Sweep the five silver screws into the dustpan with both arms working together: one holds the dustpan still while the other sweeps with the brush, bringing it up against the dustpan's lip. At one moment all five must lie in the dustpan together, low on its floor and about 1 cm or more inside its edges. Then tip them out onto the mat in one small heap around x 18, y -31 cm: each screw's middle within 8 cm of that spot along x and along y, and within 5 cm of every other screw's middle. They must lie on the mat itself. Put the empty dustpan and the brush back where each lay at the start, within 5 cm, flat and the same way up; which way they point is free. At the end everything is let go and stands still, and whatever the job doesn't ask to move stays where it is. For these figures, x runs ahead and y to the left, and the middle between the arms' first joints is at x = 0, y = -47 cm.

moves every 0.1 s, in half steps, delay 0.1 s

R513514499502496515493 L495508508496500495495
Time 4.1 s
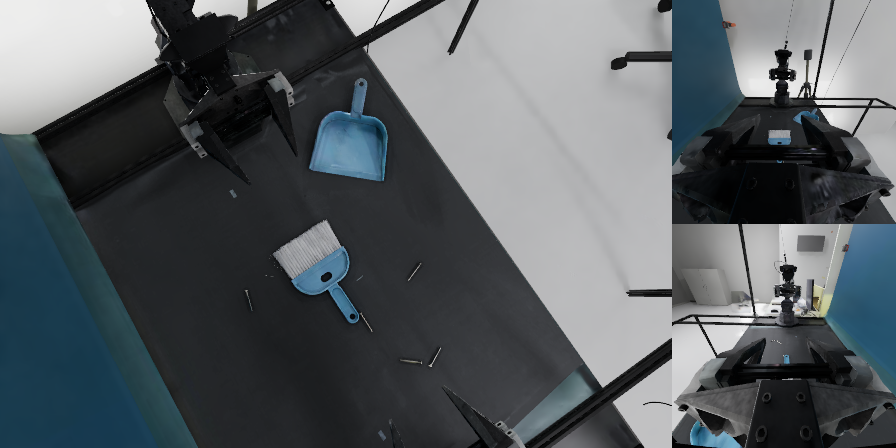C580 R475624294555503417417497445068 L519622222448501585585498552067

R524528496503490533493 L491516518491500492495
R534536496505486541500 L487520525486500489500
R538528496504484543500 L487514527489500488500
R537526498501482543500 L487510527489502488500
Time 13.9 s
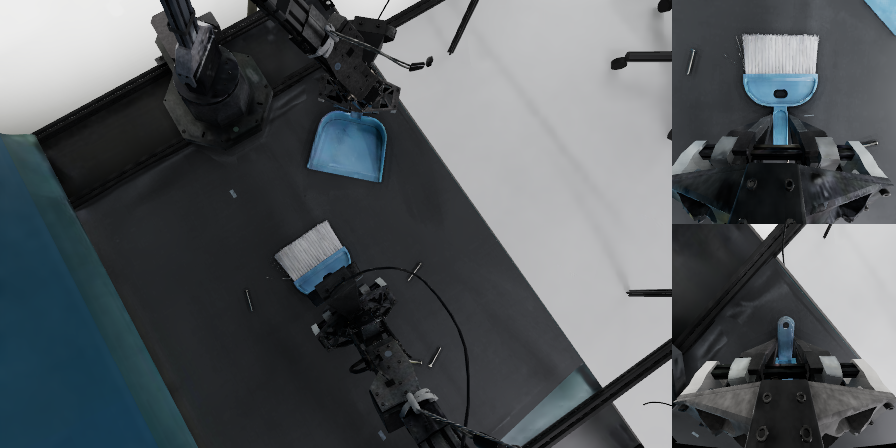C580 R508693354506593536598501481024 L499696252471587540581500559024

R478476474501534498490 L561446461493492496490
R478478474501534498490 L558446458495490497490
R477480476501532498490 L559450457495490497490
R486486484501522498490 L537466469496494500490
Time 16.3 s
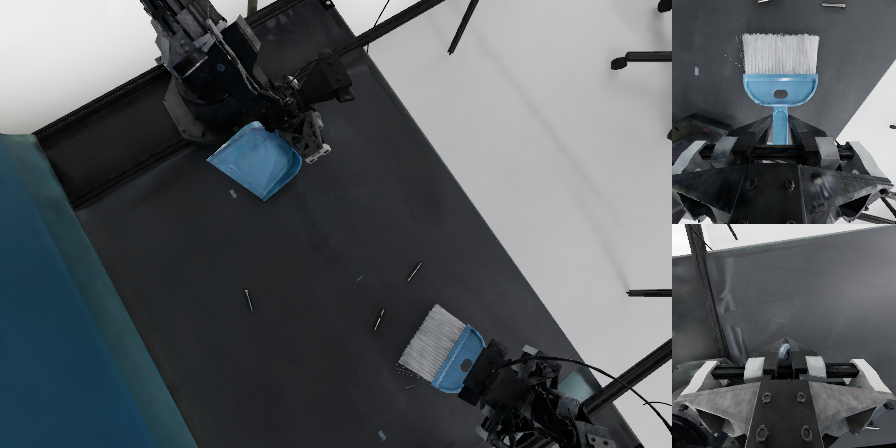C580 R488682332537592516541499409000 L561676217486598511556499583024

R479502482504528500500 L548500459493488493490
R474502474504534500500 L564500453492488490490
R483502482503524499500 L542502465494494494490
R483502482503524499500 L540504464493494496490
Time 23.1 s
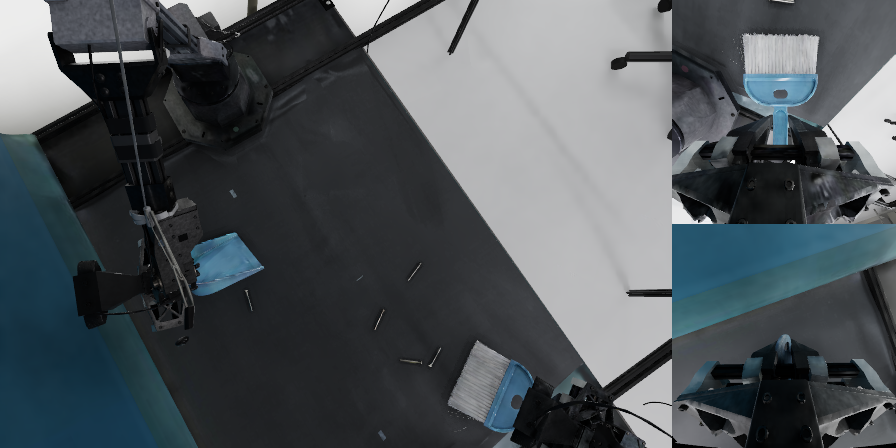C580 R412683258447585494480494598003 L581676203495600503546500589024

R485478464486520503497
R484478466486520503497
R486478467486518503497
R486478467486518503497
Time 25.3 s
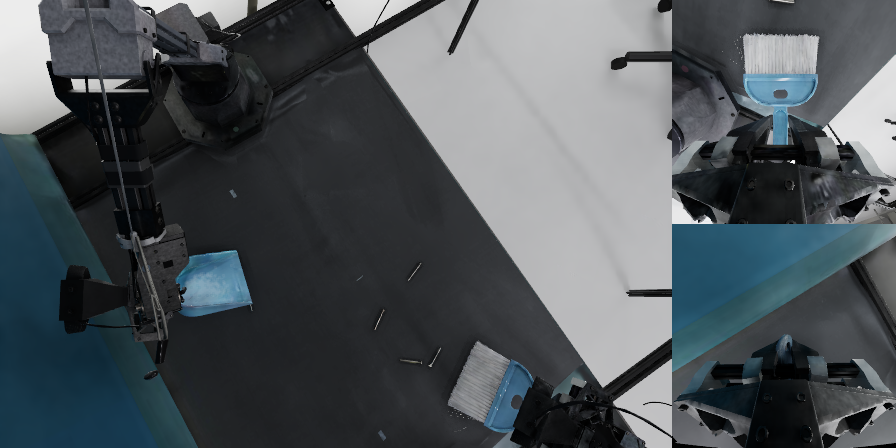C580 R407684258448585509500490599002 L581676203495600502546500589024

R480512565532502499498
R477518566532500502499
R477524569535498501499
R482520557529496502499
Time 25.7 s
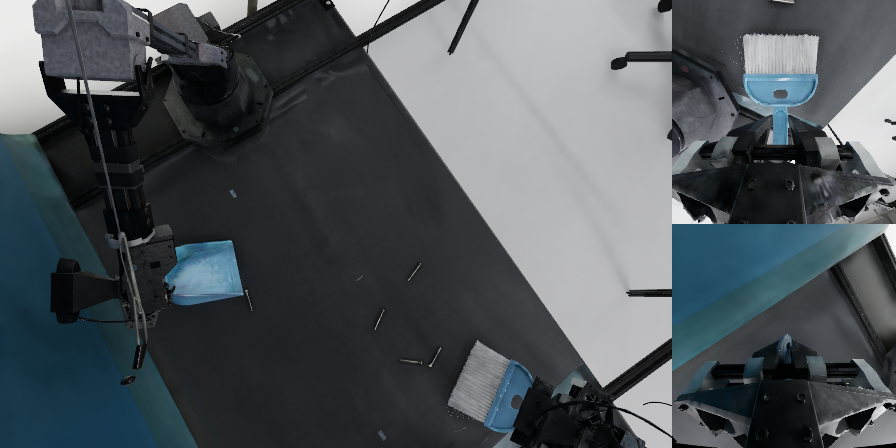C580 R403685266450584522505478597001 L581676203495600502546500589024

R484522559529496502499
R486524560531494503499
R487526561532494502499
R500500500500500500499
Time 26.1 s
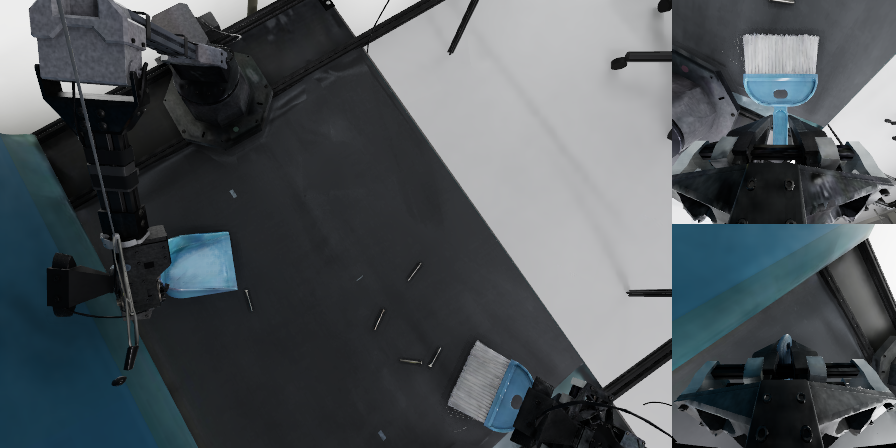C580 R401686270451582529508471596001 L581676203495600502546500589024

R500500500500500500499
R502498497
R502496497
R502492497
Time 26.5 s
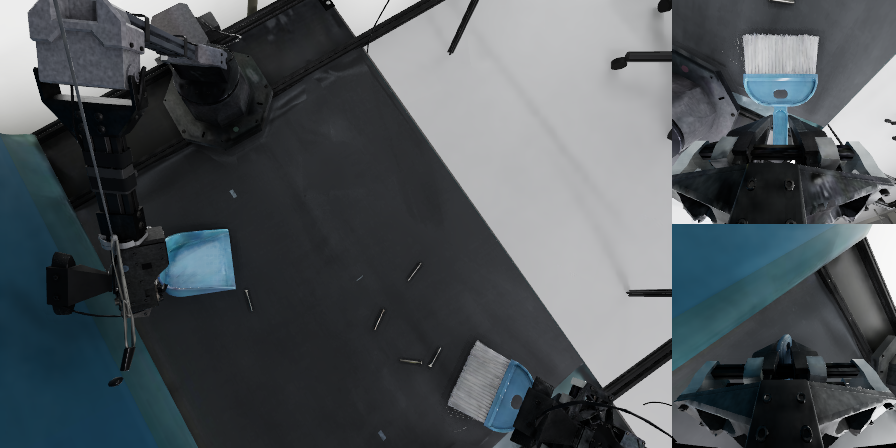C580 R400687271452582531509470595001 L581676203495600502546500589024

R501490498
R502490497
R502496489491492496514
R502504482482488491514
R503506481475486487510
R500500481474484485500
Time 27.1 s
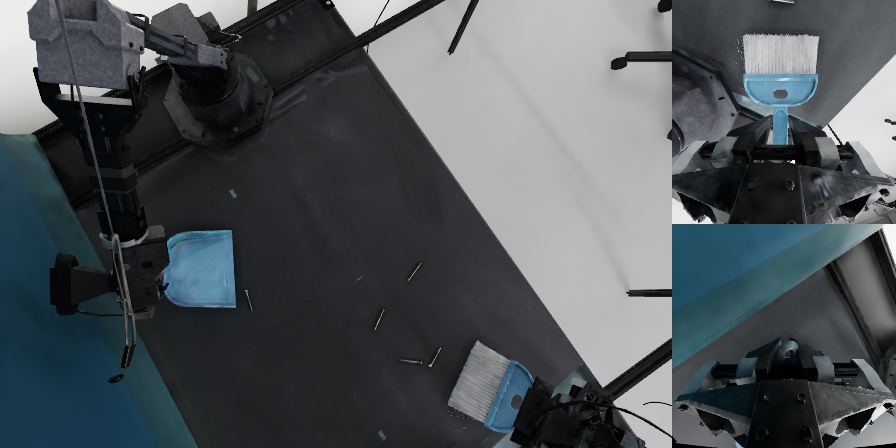C580 R401690269454586524505475597013 L581676203495600502546500589024

R499496483475484487500
R500500500500500500500
R500500500500500500500
R501496498
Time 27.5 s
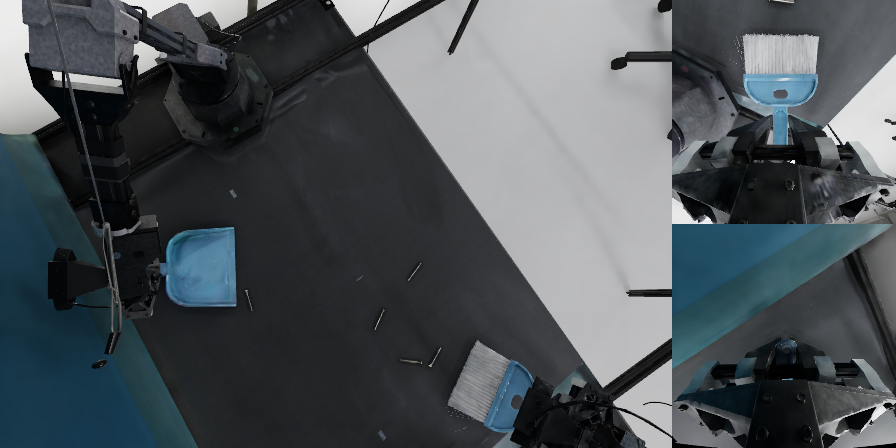C580 R401692268459590516501484599014 L581676203495600502546500589024

R501490491496494500500
R499488497
R500488500
R500488500
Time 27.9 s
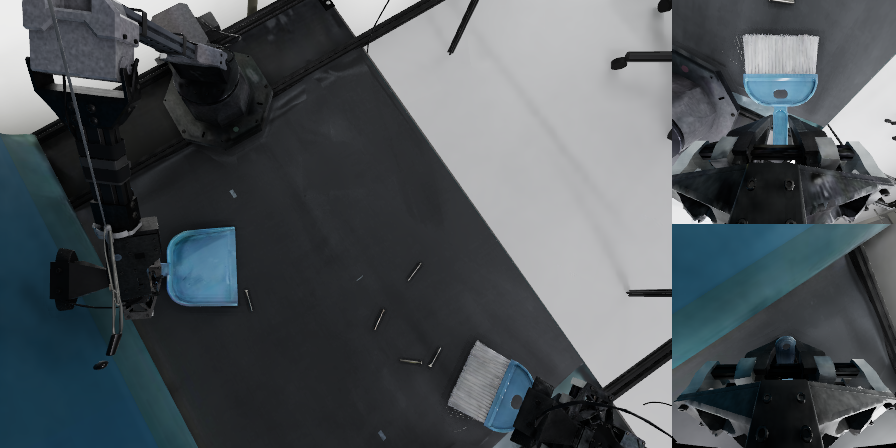C580 R401693267460590515502485599014 L581676203495600502546500589024

R500492496484490499540
R500494493467484496540
R504494493470486495533
R507494497481492497514
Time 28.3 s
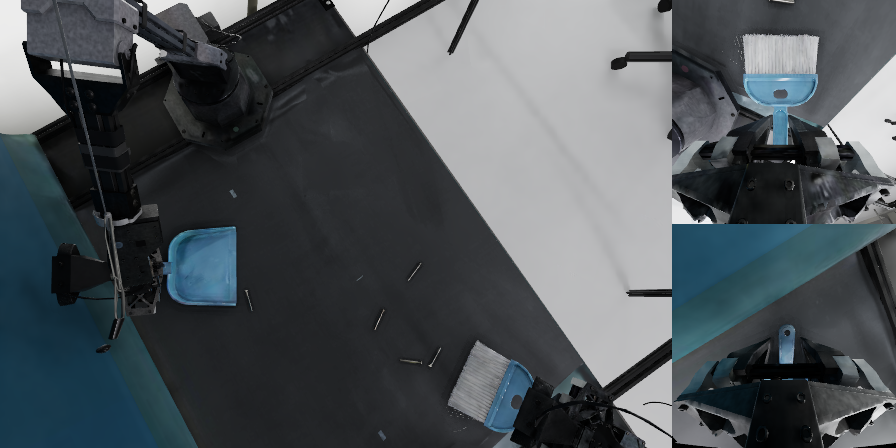C580 R402693266461592503495495600052 L581676203495600502546500589024

R516496501494494498505
R523496501498494499500
R528496501498494499500
R526496500498494499500
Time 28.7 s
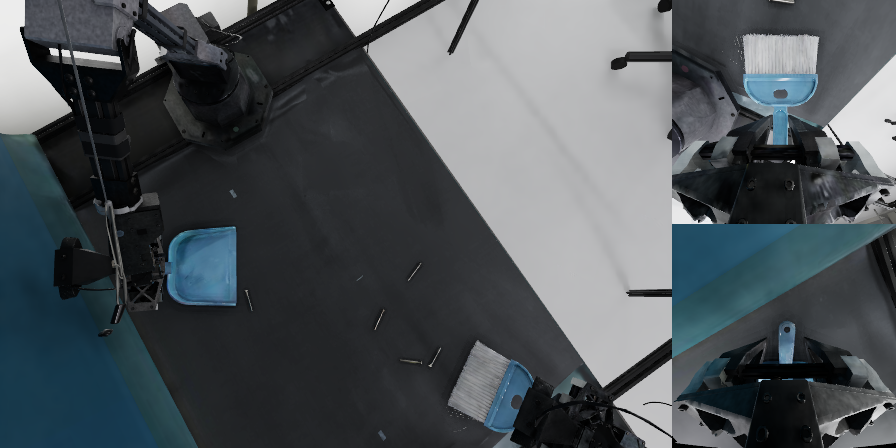C580 R404694266462593498492500600061 L581676203495600502546500589024

R524496499
R522496500498496499500
R522494500
R521496501498494499500
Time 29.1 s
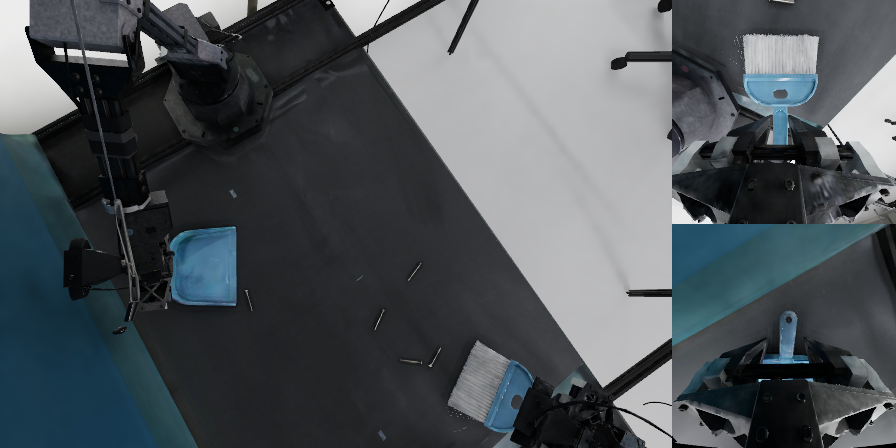C580 R407694266463593496490500600061 L581676203495600502546500589024

R516496501
R509494501
R506494502
R504494500
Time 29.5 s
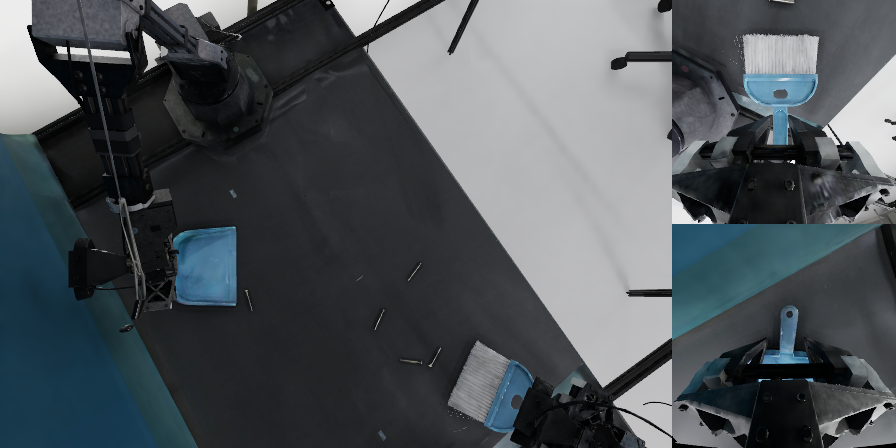C580 R409694266464593496489500599061 L581676203495600502546500589024

R504496500
R504494500
R504496500
R504498500
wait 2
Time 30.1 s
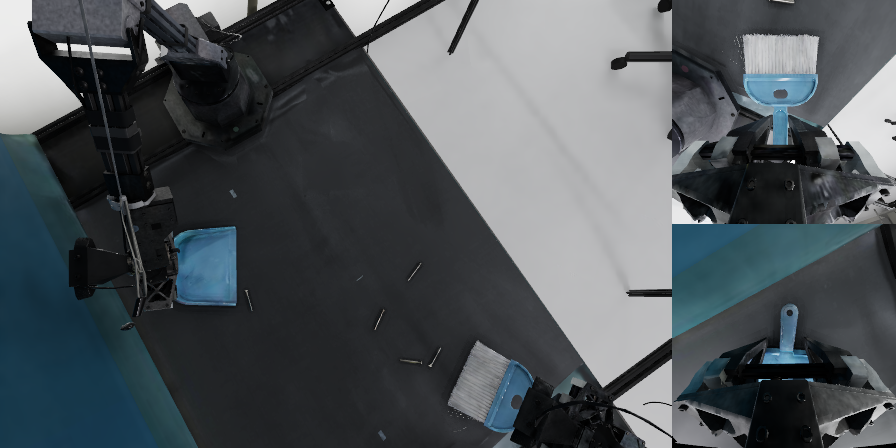C580 R409693266464593495488501599061 L581676203495600502546500589024

hold
R494502501502504501500
R489504502502508501500
R485506502503510499500
R481508500502512501500
R477510499500512500500
R479506496500510500500
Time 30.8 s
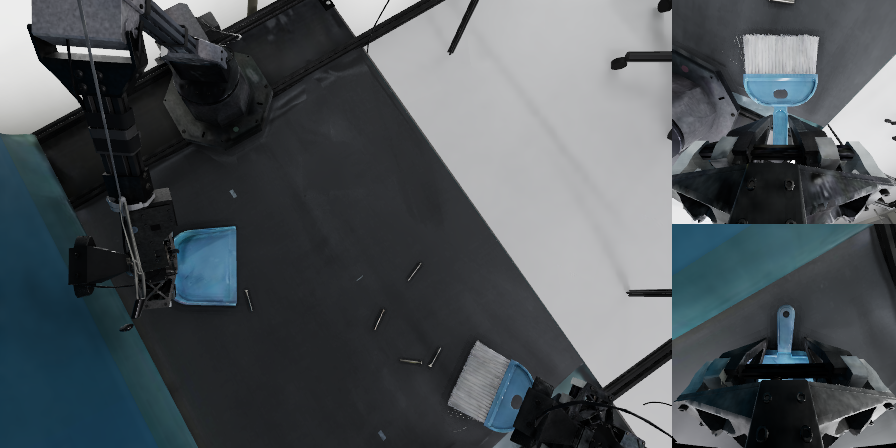C580 R408694267463593498492499600061 L581676203495600502546500589024

R483504494500508500500
R488502492
R493502493
R491502492
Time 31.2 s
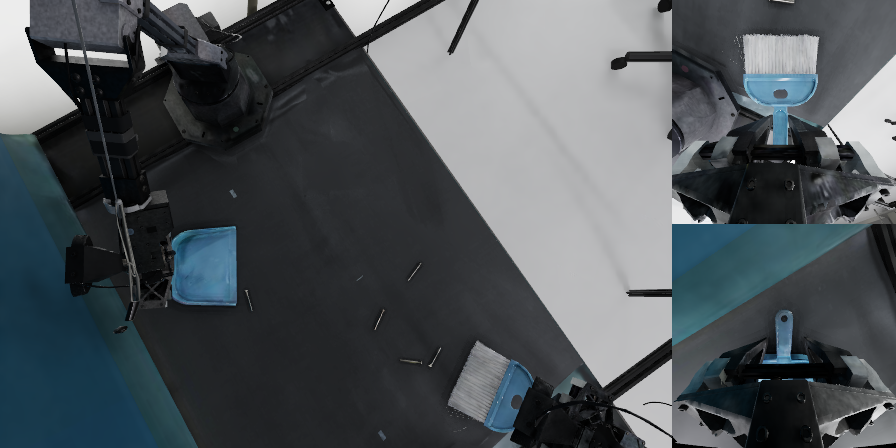C580 R407694267463593499494499600061 L581676203495600502546500589024

R491502492
R493502496
R496500500
hold
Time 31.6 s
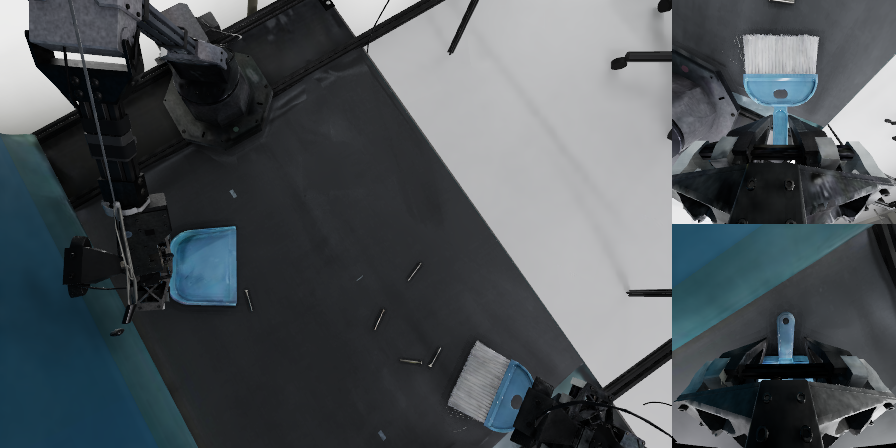C580 R406695267463593499495499600061 L581676203495600502546500589024

hold
hold
R501500498500500500460
R500500500500500500460
R500500500500500500460
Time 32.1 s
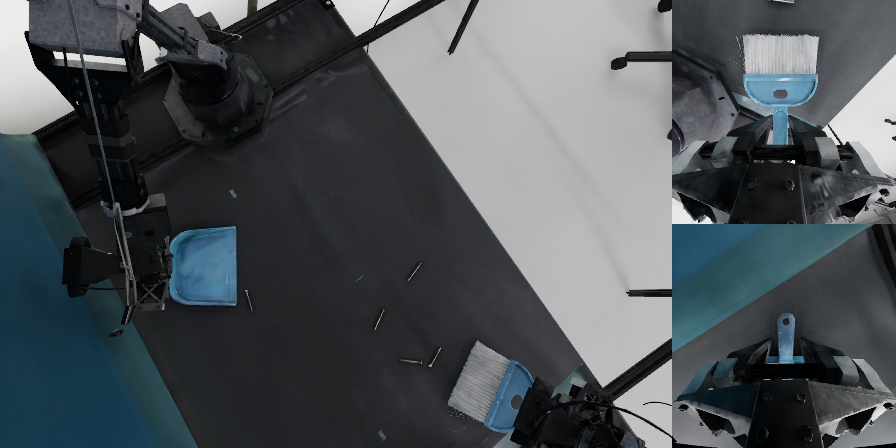C580 R406695266463593499496499600038 L581676203495600502546500589024

R500500500500500500471
R500500500500500500478
R501500498498500499478
R501500498500500500478
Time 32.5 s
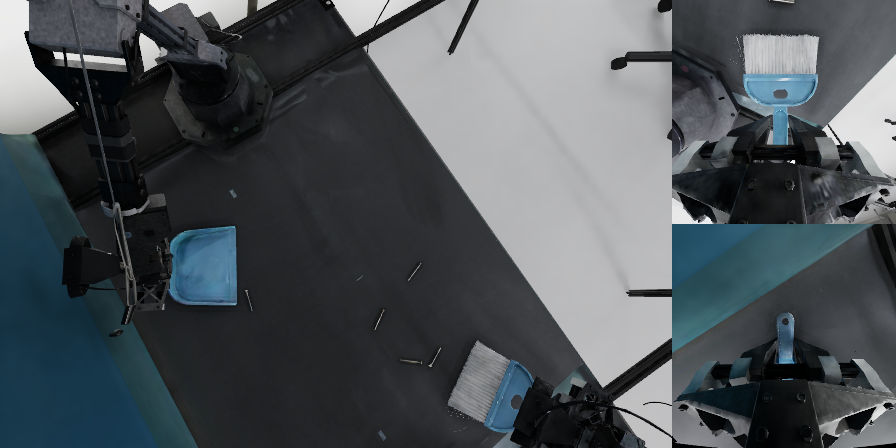C580 R406695266463593499496499600022 L581676203495600502546500589024

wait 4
R498466489498502506490
R496434481498504511490
R496416469498506518490
R500412460498506522490
R502444463499504521490
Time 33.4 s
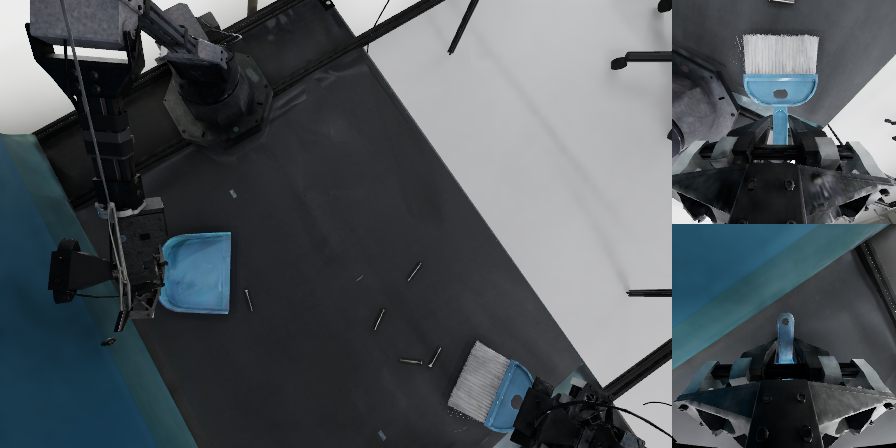C580 R405686263457590501500499600022 L581676203495600502546500589024

R499472471497502515490
R498492477500502512490
R499500480501502510490
R499500483501502510490
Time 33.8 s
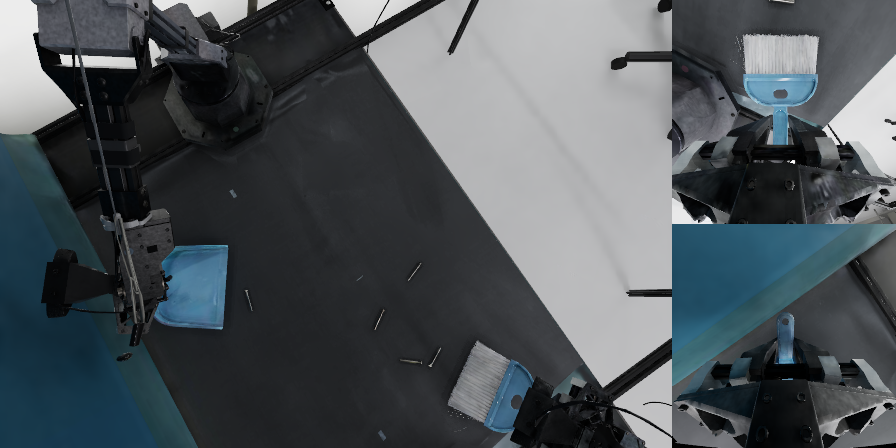C580 R404681258449586502504500600022 L581676203495600502546500589024

R502500482501500510490
R503500485501500510490
R504500491501498506490
R503498495
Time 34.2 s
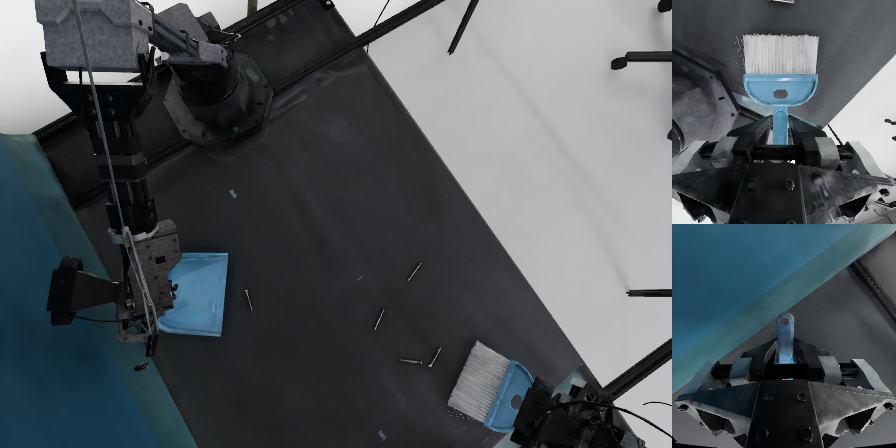C580 R404682256445584503506500600022 L581676203495600502546500589024

R502496497
R502496497
R502496497
R503496499
R504496498
R501496498
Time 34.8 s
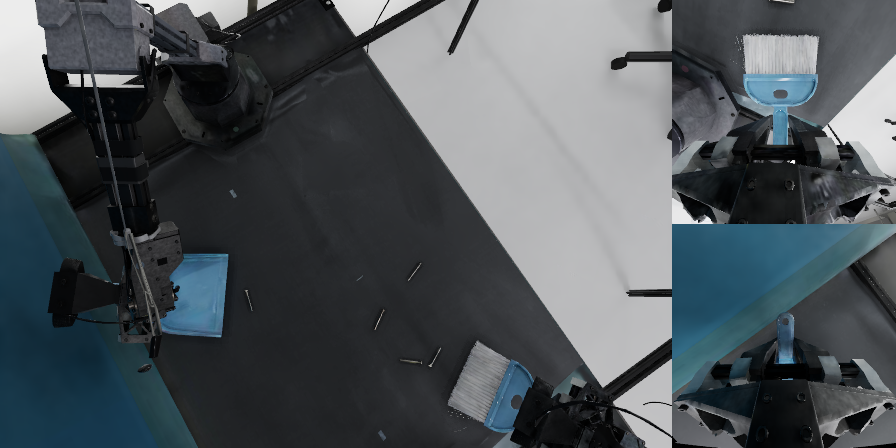C580 R404682256445583503506500600022 L581676203495600502546500589024

R500498500
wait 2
R511516498
R523536498
R546544499
R563540502
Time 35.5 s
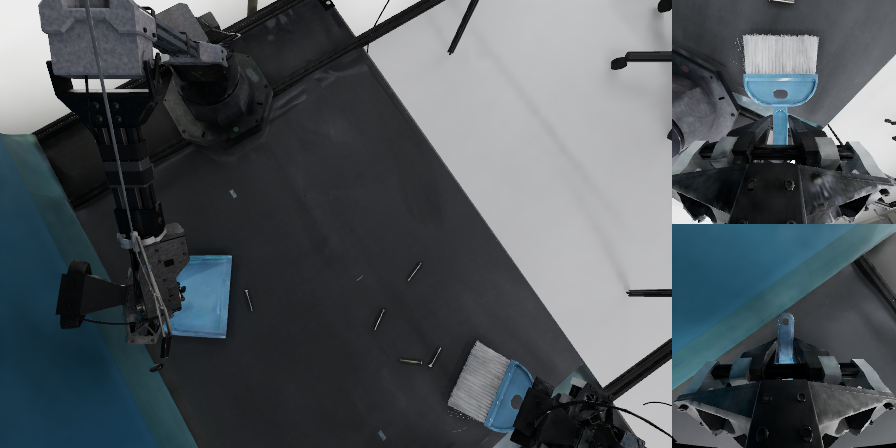C580 R407684255445583502505501600022 L581676203495600502546500589024

R575528505
R582518505
R566512504
R567506500
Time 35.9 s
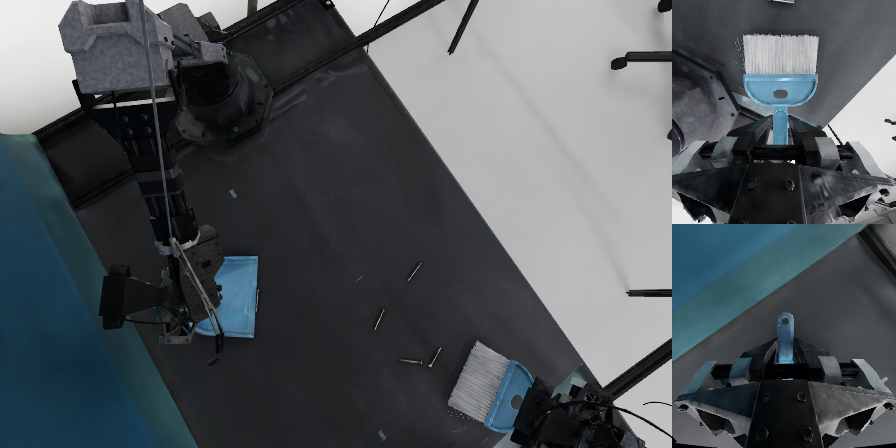C580 R419688254444583502504500600022 L581676203495600502546500589024

R570506502
R559506500
R565508502
R569506499
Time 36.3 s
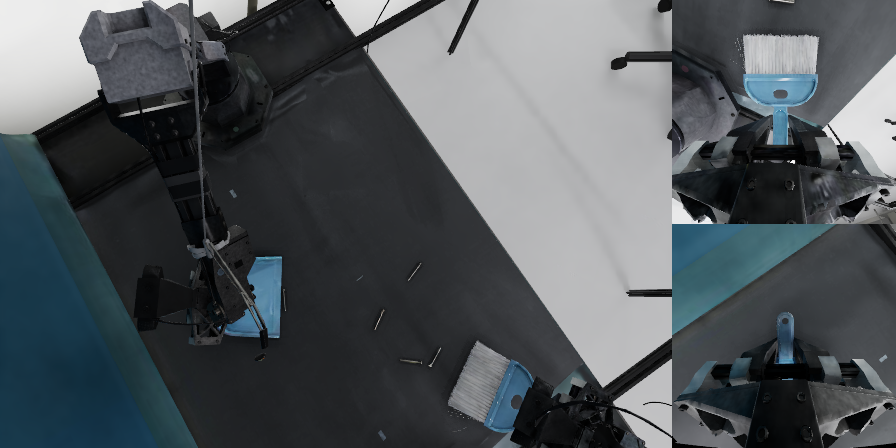C580 R431688254444583502503500600022 L581676203495600502546500589024

R561506501
R567506500
R571506500
R561506501
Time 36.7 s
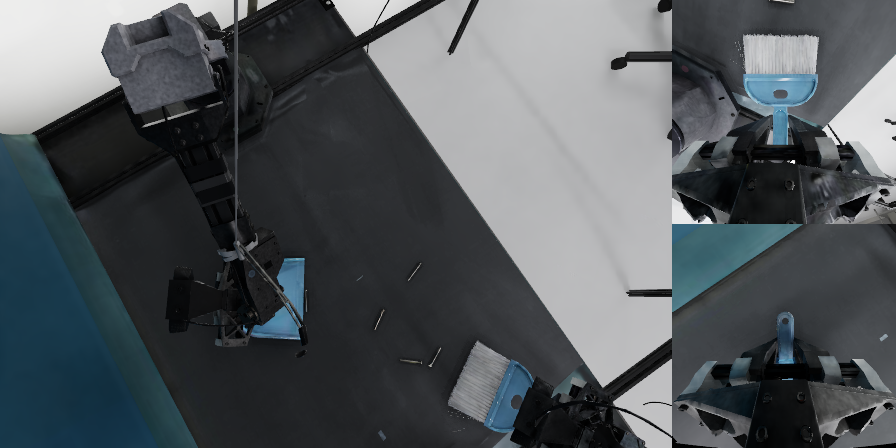C580 R442688253444583502504500600022 L581676203495600502546500589024

R565506502
R571506500
R558506502
R554508501
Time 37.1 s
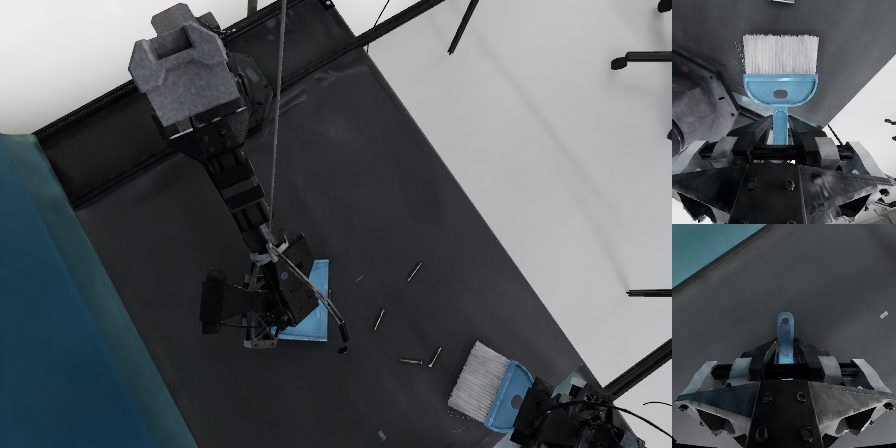C580 R454689253444583502504500600022 L581676203495600502546500589024

R550508499
R548508500
R546508503
R528508504
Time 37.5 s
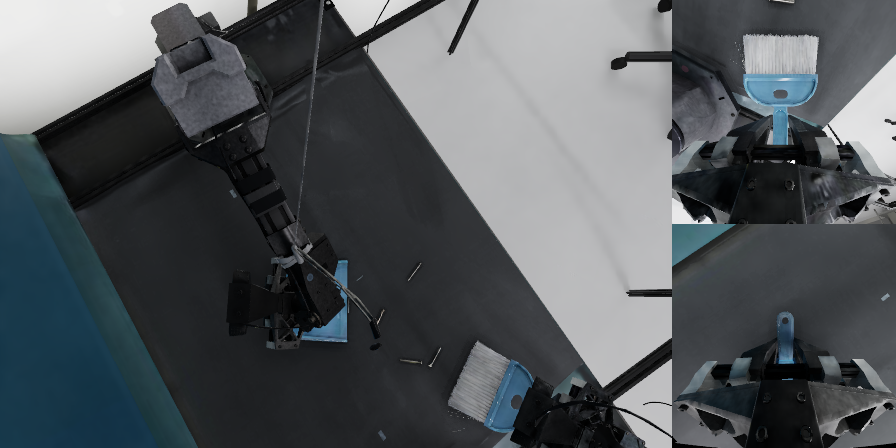C580 R463690252444583502504500600022 L581676203495600502546500589024

R512506503
R486482503
R469456504
R489440517500488500490
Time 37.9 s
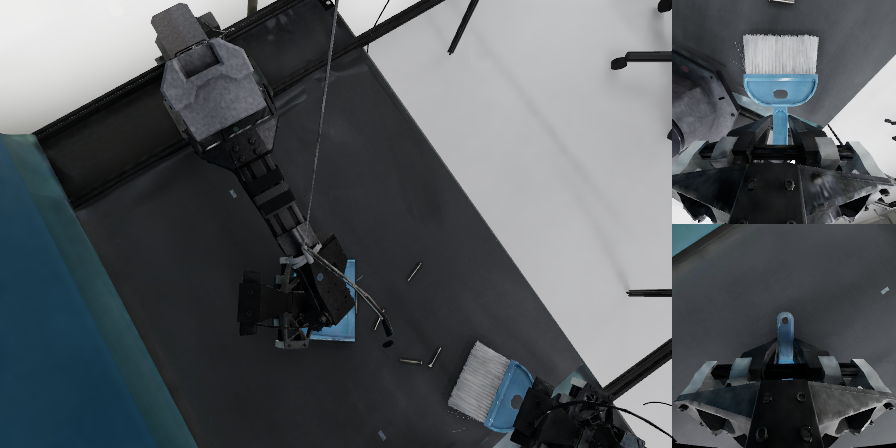C580 R465689252444583502503500600022 L581676203495600502546500589024

R514434530498472499490
R536444540500460500490
R553456543501454498490
R553468543501454498490
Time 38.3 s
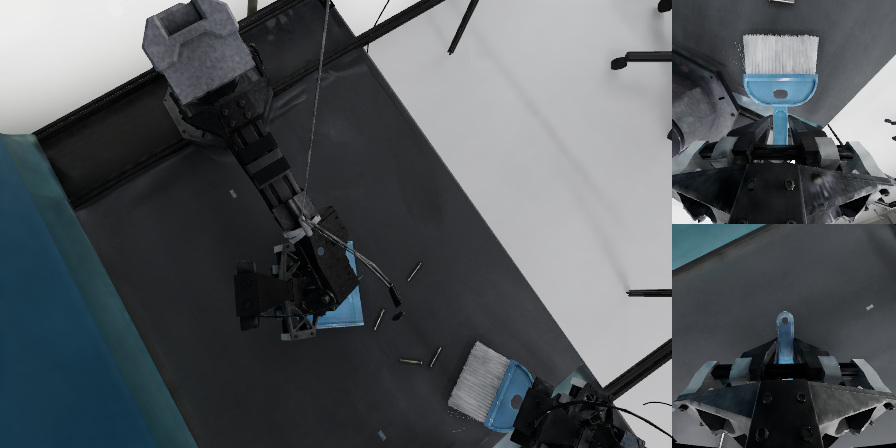C580 R468680256445583492486500599022 L581676203495600502546500589024

R547474542501456498490
R545482541501456498490
R544488542501454498490
R545492541500454500490
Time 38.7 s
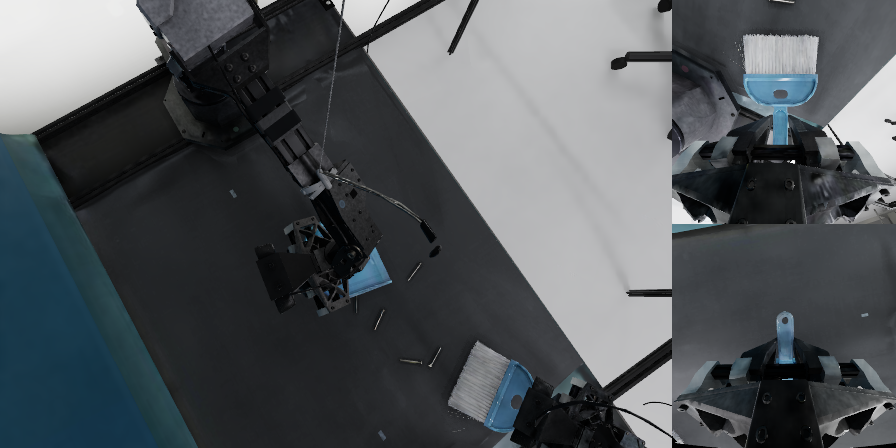C580 R478675262451584478458500591022 L581676203495600502546500589024

R547494542501454498490
R547498542501454498490
R545500541501456498490
R545500541500456500490
